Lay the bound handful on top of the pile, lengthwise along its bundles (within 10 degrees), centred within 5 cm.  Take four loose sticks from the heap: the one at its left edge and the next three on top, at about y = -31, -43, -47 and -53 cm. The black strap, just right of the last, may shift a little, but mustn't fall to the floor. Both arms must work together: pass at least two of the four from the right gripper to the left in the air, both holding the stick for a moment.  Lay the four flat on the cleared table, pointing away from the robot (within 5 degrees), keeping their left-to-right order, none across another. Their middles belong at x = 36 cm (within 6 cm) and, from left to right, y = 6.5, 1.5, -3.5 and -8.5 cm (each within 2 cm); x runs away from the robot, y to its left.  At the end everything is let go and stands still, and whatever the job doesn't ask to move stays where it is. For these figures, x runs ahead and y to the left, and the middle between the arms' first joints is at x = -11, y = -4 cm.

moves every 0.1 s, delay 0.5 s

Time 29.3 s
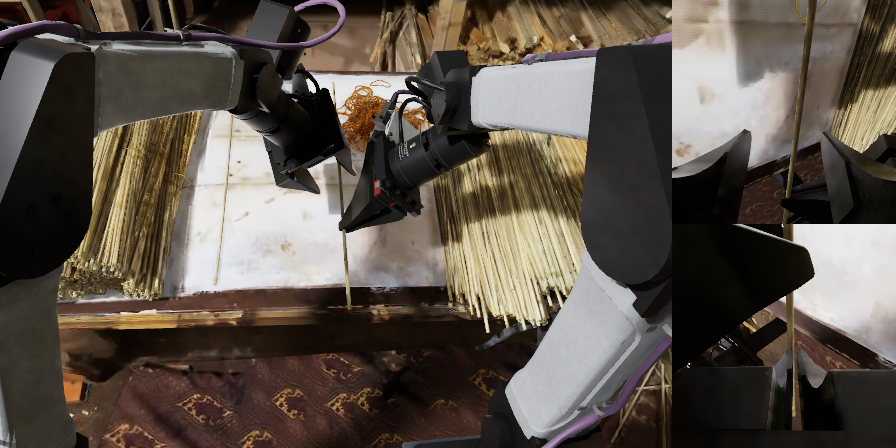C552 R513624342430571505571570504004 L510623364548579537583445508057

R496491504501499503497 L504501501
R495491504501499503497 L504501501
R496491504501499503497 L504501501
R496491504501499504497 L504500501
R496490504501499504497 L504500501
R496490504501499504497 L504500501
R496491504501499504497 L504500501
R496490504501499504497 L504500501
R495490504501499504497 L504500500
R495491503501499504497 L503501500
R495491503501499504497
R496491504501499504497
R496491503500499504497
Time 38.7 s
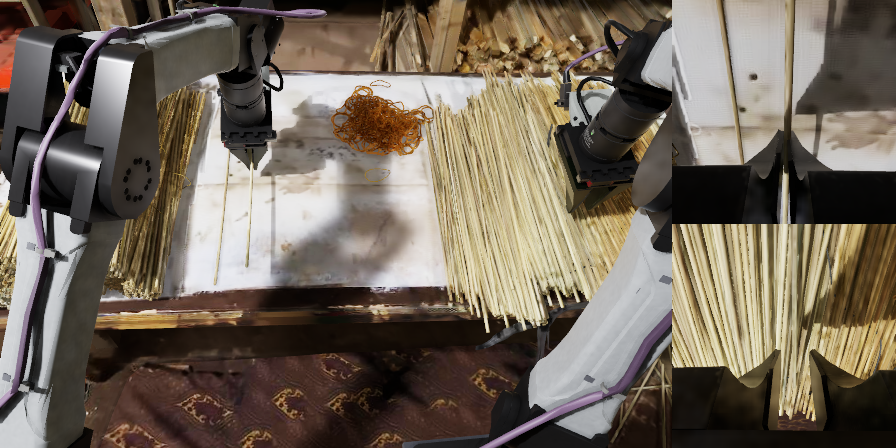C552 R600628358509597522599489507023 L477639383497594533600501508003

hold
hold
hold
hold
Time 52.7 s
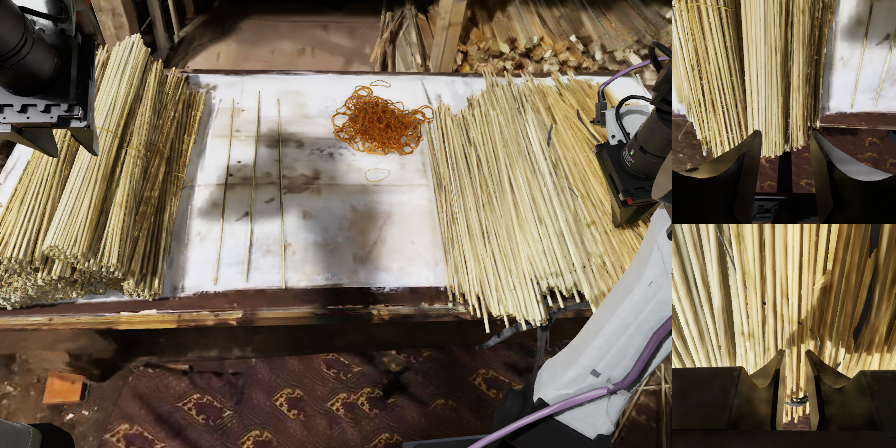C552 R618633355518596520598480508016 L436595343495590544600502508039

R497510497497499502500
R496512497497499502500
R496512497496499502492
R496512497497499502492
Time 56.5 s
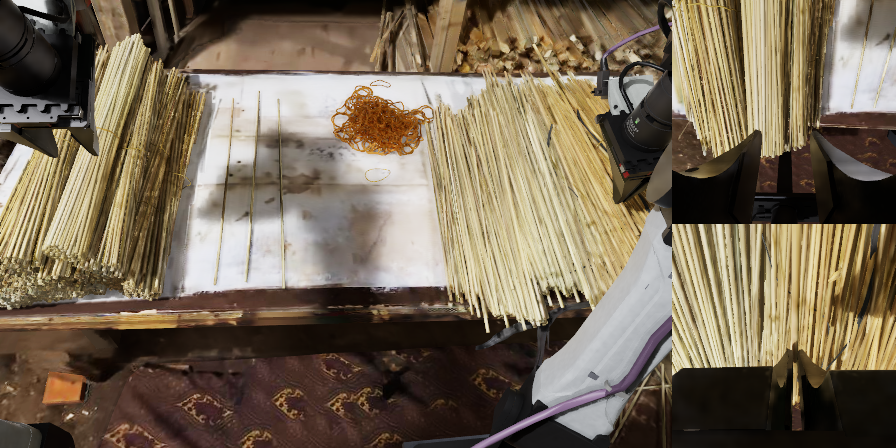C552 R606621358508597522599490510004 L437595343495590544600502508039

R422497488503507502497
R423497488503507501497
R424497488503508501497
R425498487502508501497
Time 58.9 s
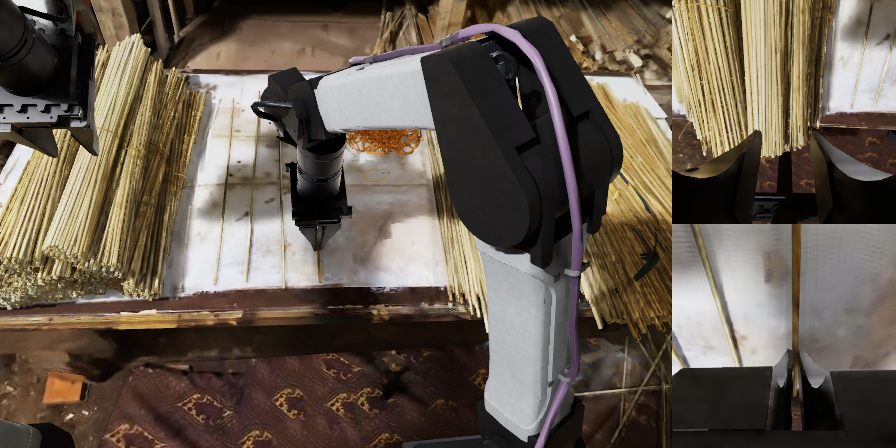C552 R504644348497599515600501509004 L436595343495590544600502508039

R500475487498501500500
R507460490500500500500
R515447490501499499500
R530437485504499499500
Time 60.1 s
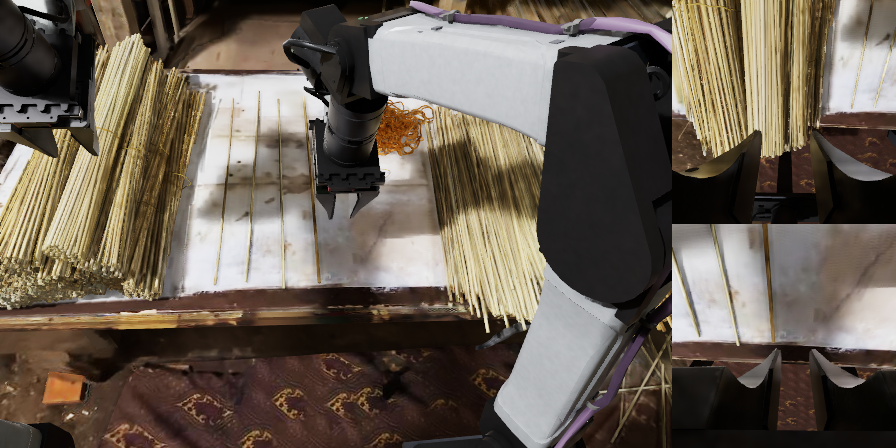C552 R517619345494596528600504508023 L436595343495590544600502508039

R503504501500499499500
R503503501
R503503500
R503503500
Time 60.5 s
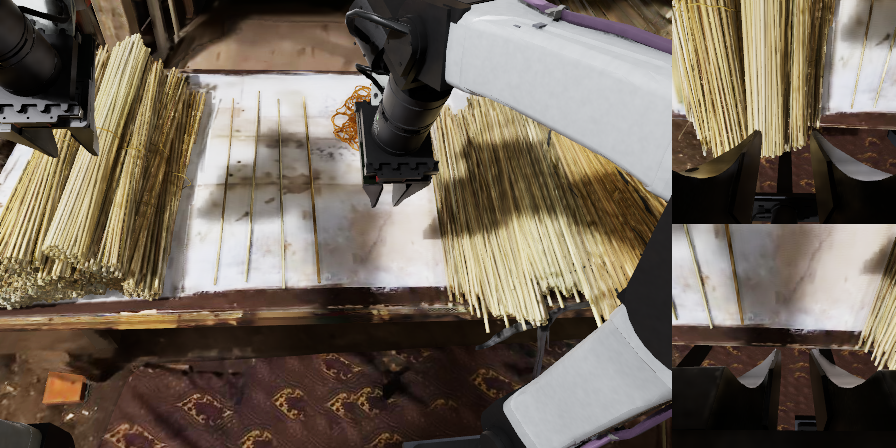C552 R525612343495594533600502509023 L436595343495590544600502508039

R503503500
R503502499
R504502499
R504502499
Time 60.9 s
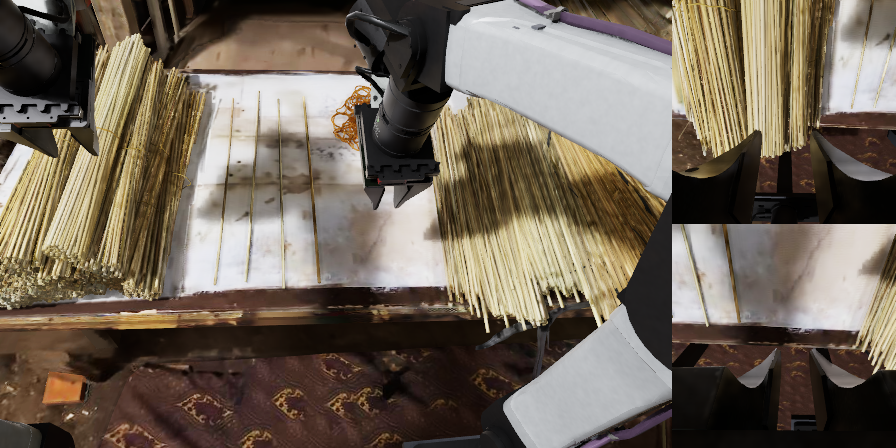C552 R525613343495595532599501510023 L436595343495590544600502508039

R504502499
R503502499
R503502499
R503502499
R503502499
R503502499
R502502498
R502502498
R501501498
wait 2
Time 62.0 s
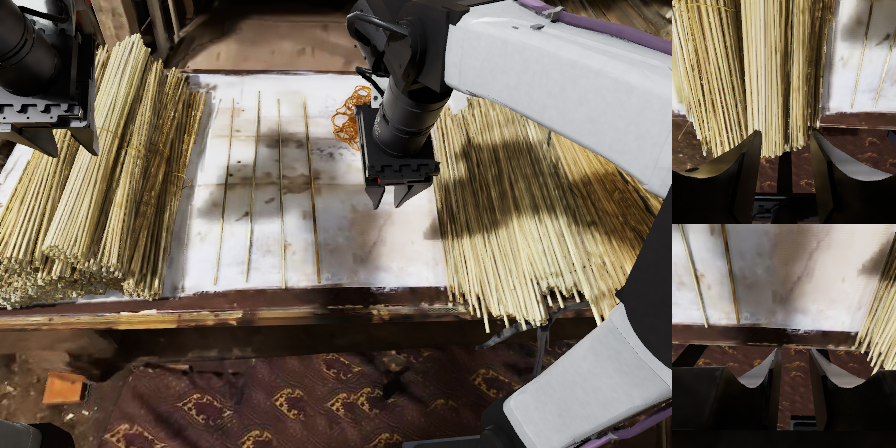C552 R525613344495595532599501510023 L436595343495590544600502508039

hold
hold
hold
hold
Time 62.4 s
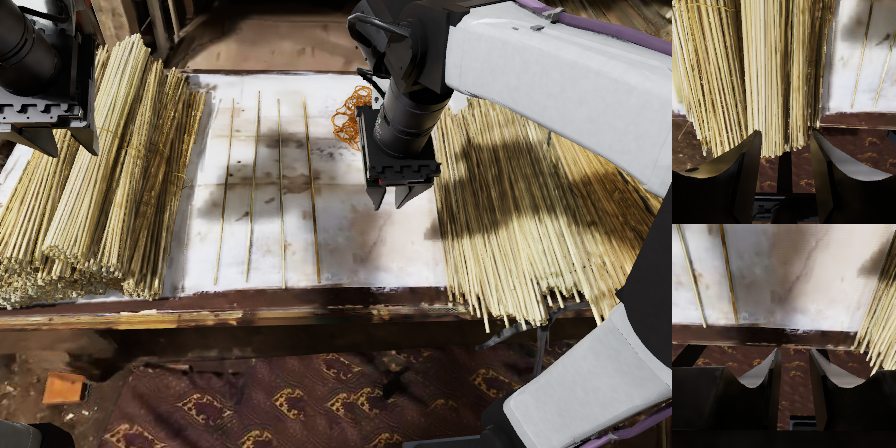C552 R525613343496595532599501510023 L436595343495590544600502508039

hold
hold
hold
hold
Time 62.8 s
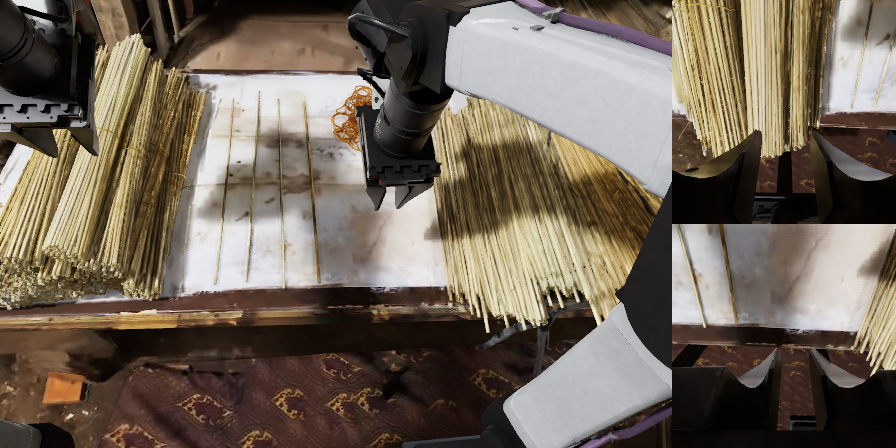C552 R525613343496595532599501510023 L436595343495590544600502508039

hold
hold
hold
hold
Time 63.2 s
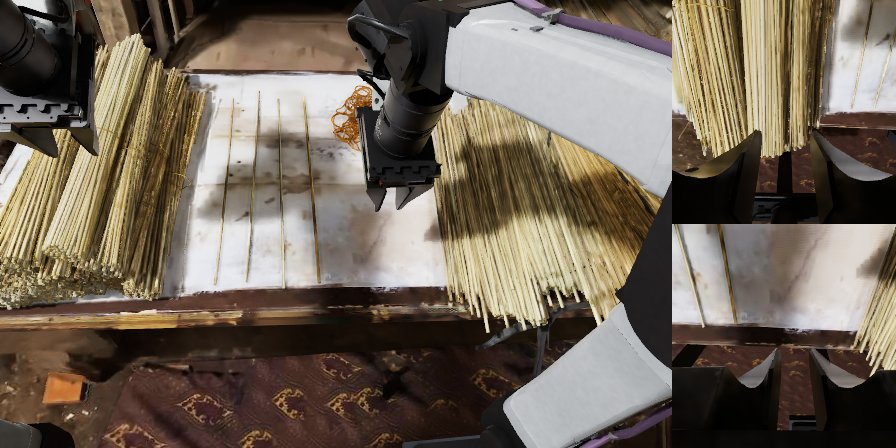C552 R526614343496595532599501510023 L436595343495590544600502508039

done
